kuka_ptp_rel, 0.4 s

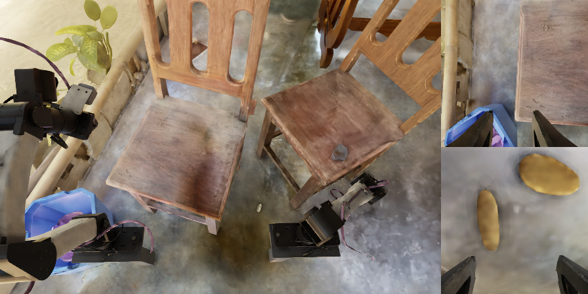R joints -59 201 92 13 0 49, 113 -493 57, -5 9 -99, -95 29 8, 64. L joints 3 65 76 -69 5 21, 267 311 780, 53 -5 -85, -30 -95 -13, 30. Camera -134 -44 1367, 47 -1 -88, -2 -100 0

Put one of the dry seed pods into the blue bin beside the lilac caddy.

R: PTP_REL {A1 -0.19, A2 0.09, A3 0.31, A4 -0.74, A5 -0.05, A6 -0.44}
R: GRIP(63.0)
L: GRIP(29.9)
